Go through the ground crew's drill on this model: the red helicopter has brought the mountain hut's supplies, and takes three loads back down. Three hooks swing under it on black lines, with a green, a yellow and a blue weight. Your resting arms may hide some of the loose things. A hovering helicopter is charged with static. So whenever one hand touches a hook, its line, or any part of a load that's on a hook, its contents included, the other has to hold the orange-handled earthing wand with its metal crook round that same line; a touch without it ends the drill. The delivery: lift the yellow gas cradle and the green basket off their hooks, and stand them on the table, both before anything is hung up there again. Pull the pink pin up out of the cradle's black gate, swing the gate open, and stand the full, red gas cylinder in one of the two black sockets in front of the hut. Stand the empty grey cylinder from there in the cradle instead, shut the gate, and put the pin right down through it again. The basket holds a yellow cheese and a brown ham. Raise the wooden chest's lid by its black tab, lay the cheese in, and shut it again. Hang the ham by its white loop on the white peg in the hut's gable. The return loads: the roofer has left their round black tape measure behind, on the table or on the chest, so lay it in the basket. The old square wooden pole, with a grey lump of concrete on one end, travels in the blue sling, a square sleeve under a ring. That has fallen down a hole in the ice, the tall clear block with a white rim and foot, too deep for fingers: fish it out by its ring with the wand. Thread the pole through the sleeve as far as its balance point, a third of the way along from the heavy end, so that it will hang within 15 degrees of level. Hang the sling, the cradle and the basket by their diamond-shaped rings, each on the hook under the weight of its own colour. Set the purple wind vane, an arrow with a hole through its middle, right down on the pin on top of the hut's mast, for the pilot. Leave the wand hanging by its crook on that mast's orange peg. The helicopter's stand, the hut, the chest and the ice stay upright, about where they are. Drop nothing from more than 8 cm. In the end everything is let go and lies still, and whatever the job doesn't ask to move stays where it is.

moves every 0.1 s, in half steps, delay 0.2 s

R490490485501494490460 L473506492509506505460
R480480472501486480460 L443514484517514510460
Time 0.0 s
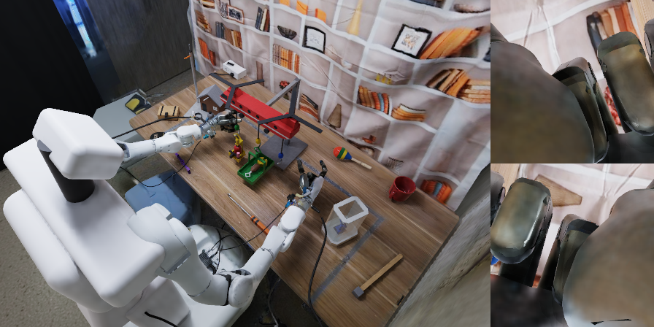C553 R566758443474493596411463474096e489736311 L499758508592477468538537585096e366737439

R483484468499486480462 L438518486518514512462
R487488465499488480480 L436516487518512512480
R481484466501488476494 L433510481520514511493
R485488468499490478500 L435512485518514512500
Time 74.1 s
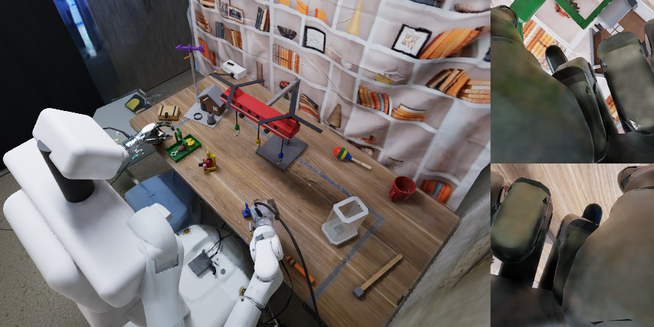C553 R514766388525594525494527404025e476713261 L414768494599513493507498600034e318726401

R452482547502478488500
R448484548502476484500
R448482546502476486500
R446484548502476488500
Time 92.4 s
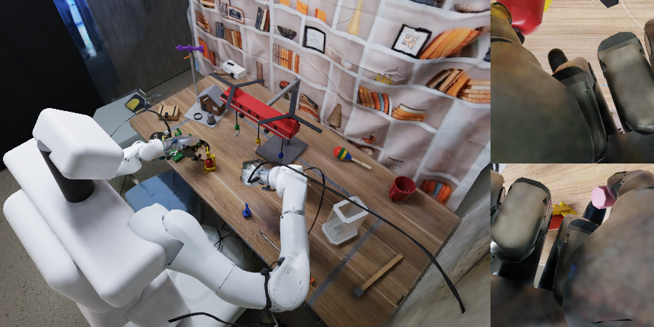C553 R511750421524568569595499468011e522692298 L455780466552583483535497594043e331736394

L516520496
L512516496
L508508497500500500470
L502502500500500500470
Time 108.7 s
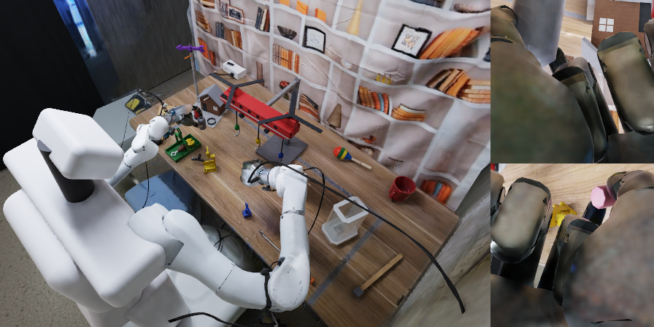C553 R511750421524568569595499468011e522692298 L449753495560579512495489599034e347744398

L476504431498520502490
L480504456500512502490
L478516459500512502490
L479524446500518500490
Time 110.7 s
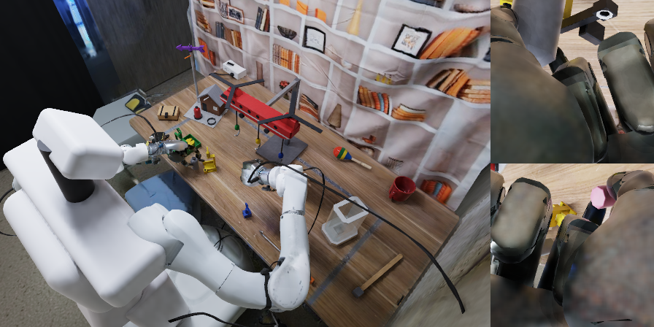C553 R511750421524568569595499468011e522692298 L442781461556580477544495590034e319726389

L510512503498504498490
L508512503498504500490
L510512503500504500490
L508508501
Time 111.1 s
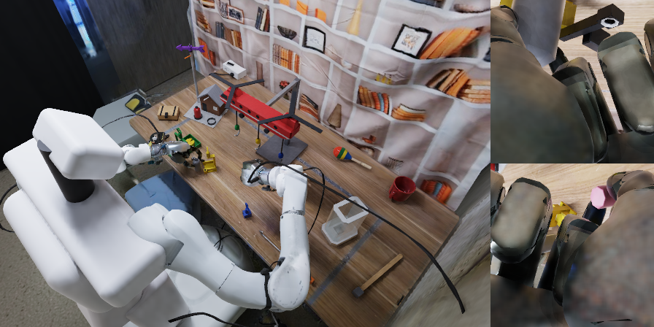C553 R511750421524568569595499468011e522692298 L444783462555580475547495588034e319727393

L504502501
hold
hold
hold
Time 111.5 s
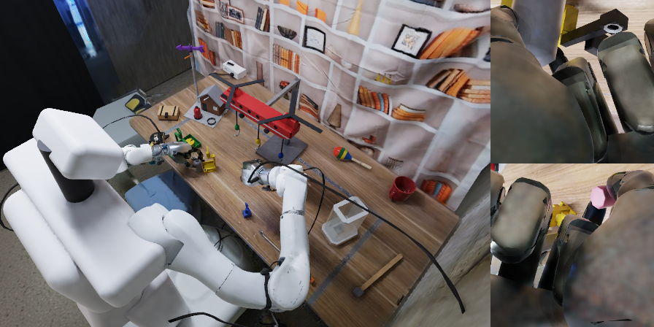C553 R511750421524568569595499468011e522692298 L445784462555579475547495588034e320728394

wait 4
L505502505500502502490
L509504509
L519504509
L527504506
L533502506
L533500506
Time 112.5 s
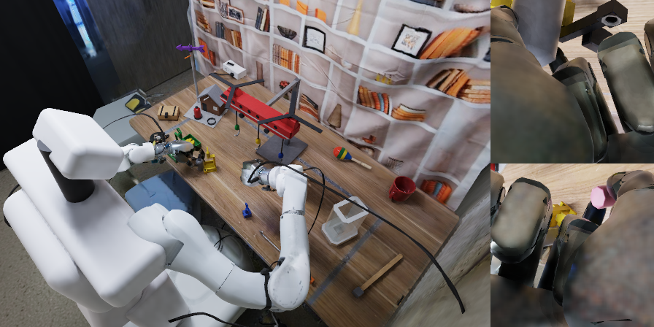C553 R511750421524568569595499468011e522692298 L449785464554580474548495588034e323730397

L521500503
L516500502
L516504502
L518502502
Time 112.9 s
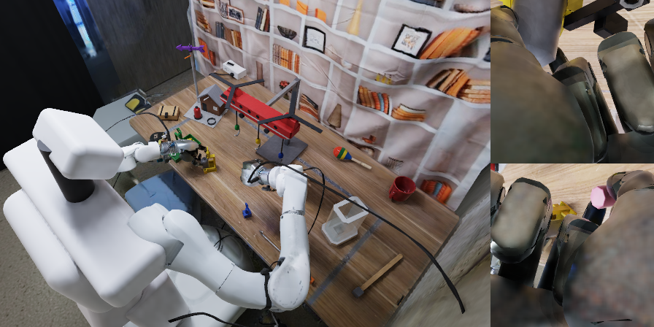C553 R511750421524568569595499468010e522692298 L453785465554580474548495588034e326733399

L514502500
L512502502
L512504502
L510502501
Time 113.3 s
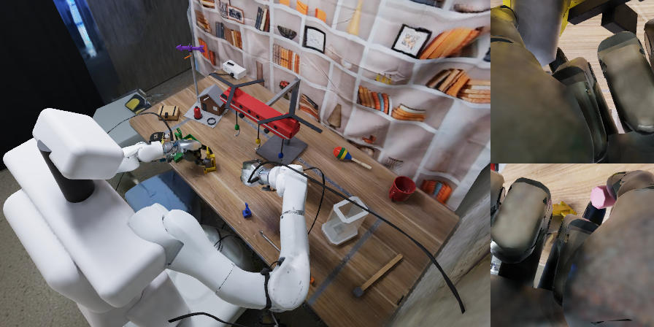C553 R511750421524568569595499468010e522692298 L456785465554580474548495588034e328734400

L508502499
L504504499
L502504500498500502516
L500504500498500502516
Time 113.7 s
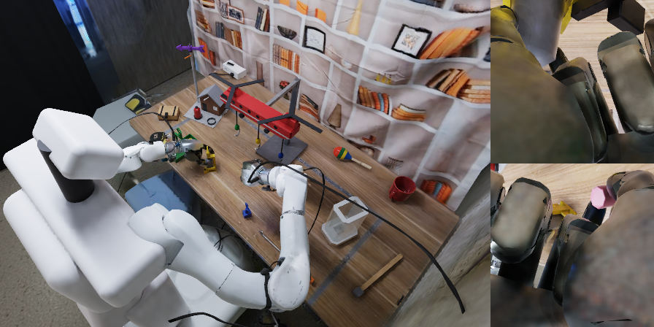C553 R511750421524568569595499468010e522692298 L458785465554580474548495588035e329735401

L500502498500500500509
hold
hold
L498504498
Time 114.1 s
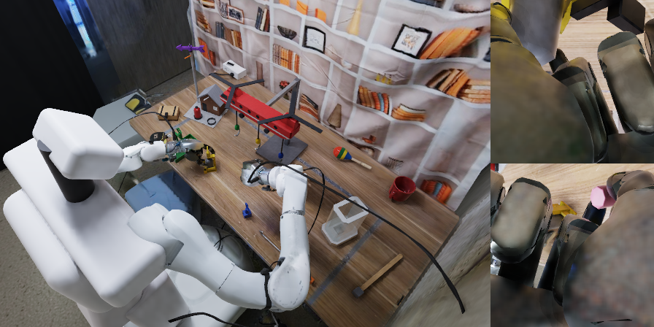C553 R511750421524568569595499468010e522692298 L458785466554580474548495588043e329735401

L498504498
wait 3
L488486504
L479470509
L474458516
L472456516
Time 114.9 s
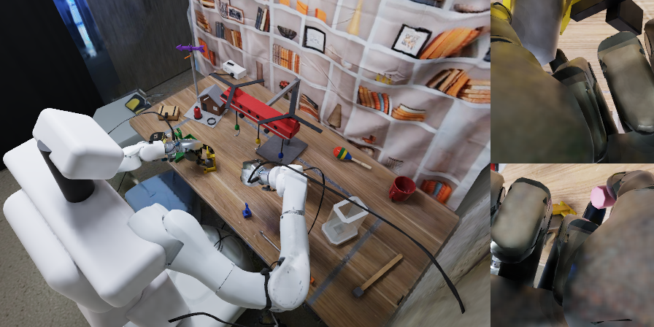C553 R511750421524568569595499468010e522692298 L456783466554580474548496588043e328734400

L466466505510490499495
L461474495520482495495
L447484485522482495500
L436490487522484495500
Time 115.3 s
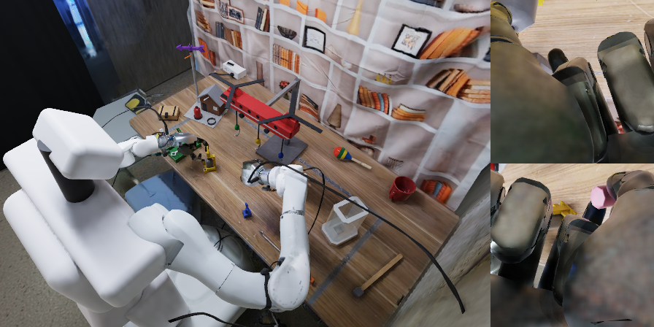C553 R511750421524568569595499468010e522692298 L448775468558581487541486590041e322729394

L443510508516492500500
L455528522510498503500
L466528533509498505500
L473522526506500503500
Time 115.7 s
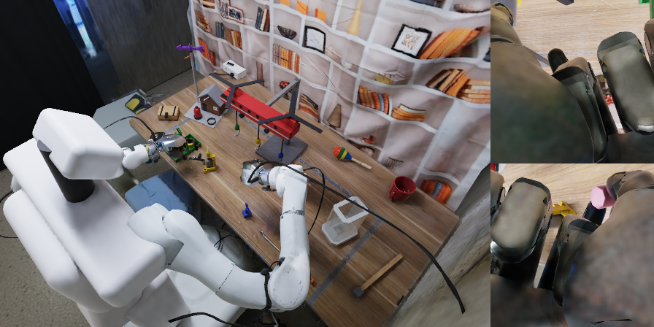C553 R511750421524568569595499468010e522692298 L440776469559581498536475590041e318725387

L487520520
L494522517503502504500
L500518514
L503512510504502501500
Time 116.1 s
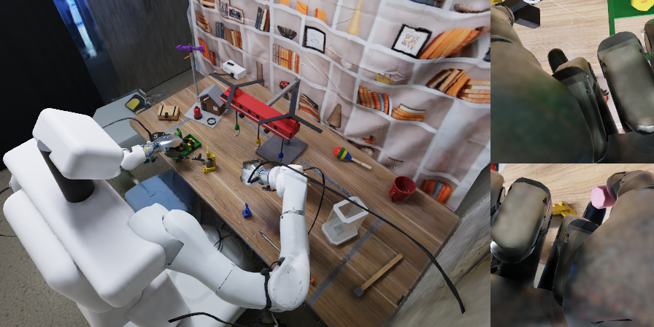C553 R511750421524568569595499468010e522692298 L436781474557582500537474589041e317724389

L501512508
L501512506502504502500
L501512508
L501508510
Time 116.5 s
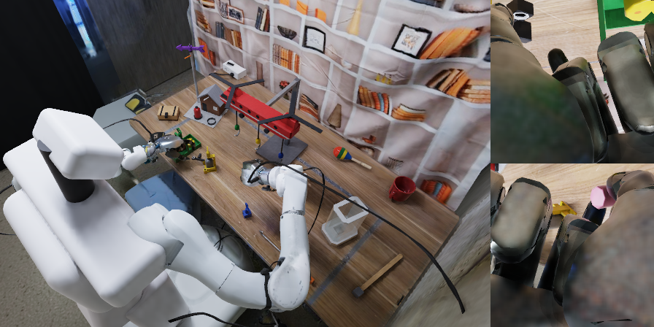C553 R511750421524568569595499468010e522692298 L436784475556583501539473588041e318725390

L501504508
L503498504
L502498502
L502498502
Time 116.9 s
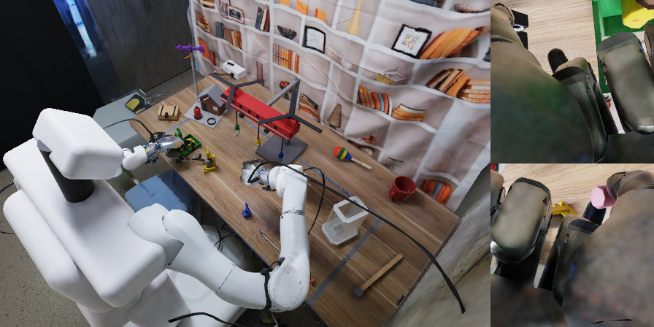C553 R511750421524568569595499468010e522692298 L436785476556583501539473588041e318725392

L504496501
L504496501
L502498502
hold
hold
L502496502
L502496502
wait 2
L503506495
L505514489
L504520485
L502522484
L500520484
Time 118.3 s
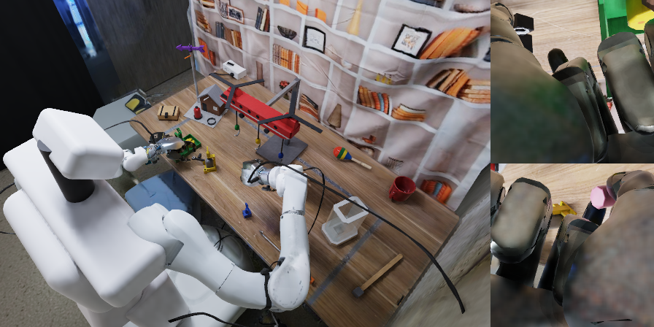C553 R511750421524568569595499468010e522692298 L437787474556583501539472588041e319726391

L500518482
L493512465
L485508448
L491506437
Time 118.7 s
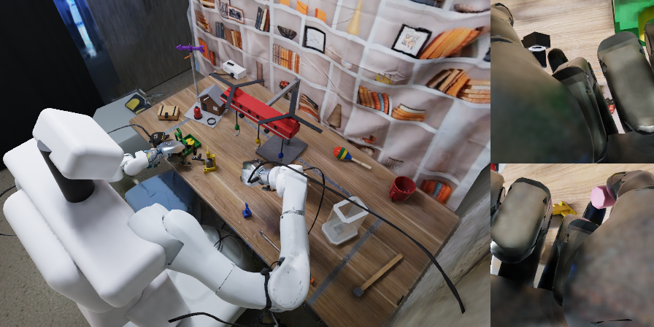C553 R511750421524568569595499468010e522692298 L436789469556583502539472587041e318725388

L501504435
L520502439
L531502443
L542500454
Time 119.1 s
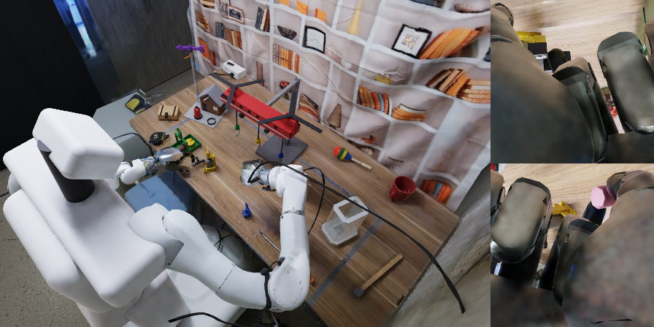C553 R511750421524568569595499468010e522692298 L437790459556583502539472588041e318723383

L551500463
L543498478
L531496488
L522498495
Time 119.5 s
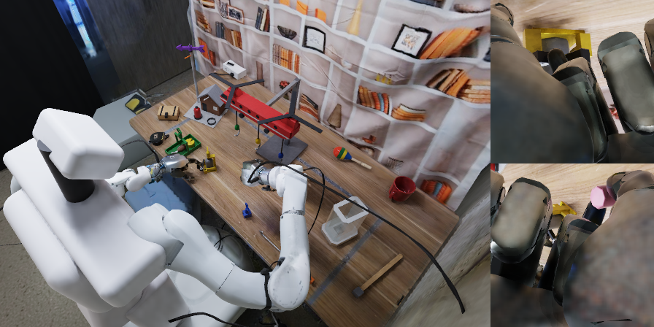C553 R511750421524568569595499468010e522692298 L445790452556583501539472588041e321726379

L520498497
L501494494
L483490490
L474490489
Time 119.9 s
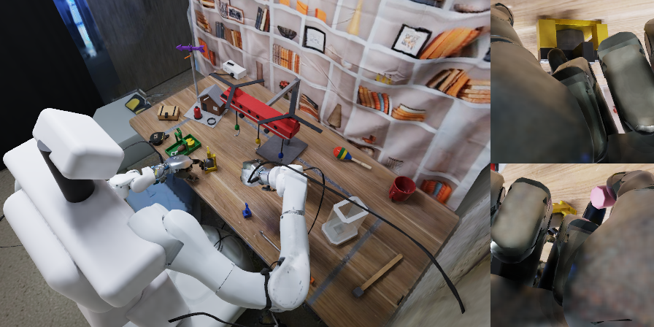C553 R511750421524568569595499468010e522692298 L448789451556583501539472588041e322727379

L483494494
L481488491
L472480484
L478486487
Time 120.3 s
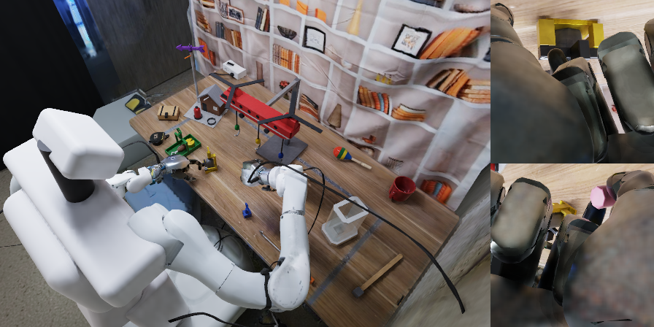C553 R511750421524568569595499468010e522692298 L444787450556583501539472588041e320724377

L489498495
hold
hold
hold
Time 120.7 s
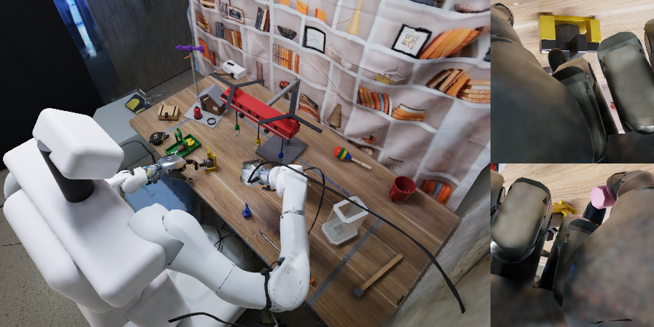C553 R511750421525568569594499467010e522693300 L441786449556583501539473588036e317721375

R478512515 L484492512497494505485
R454524531 L470484528491486509485
R436530535501496504494 L465478537489482510500
R434526535 L466476535489482508500
R436522535 L464476535489482508500
R432518536501498504494 L466474535491480507500
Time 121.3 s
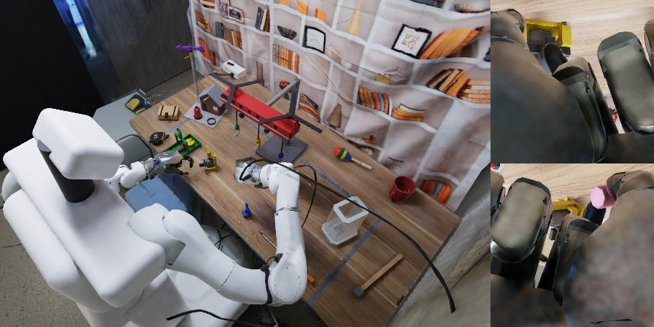C553 R502755428524568569595500468010e521698304 L435783454550586500531481593025e318720373

R432516536 L467474537491480509500
R432518536 L469474537491480509500
R432516534 L470472543493482507500
R430516534 L472476544493480507500
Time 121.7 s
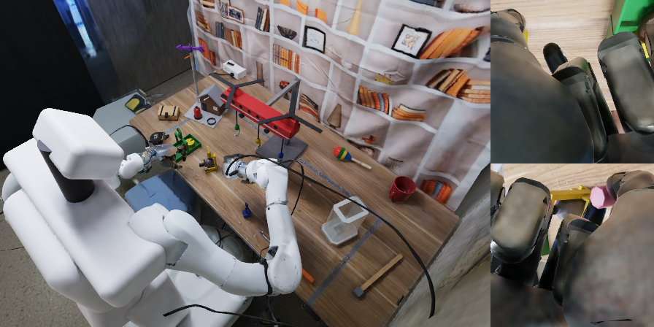C553 R490758435523568570595501468010e520705312 L427779461544590500519491598025e320721371

R432518534 L468478547495478509500
R432518534 L474478544495480507500
R436522533498496502494 L475486542495480505500
R436524535 L476492546497480506500
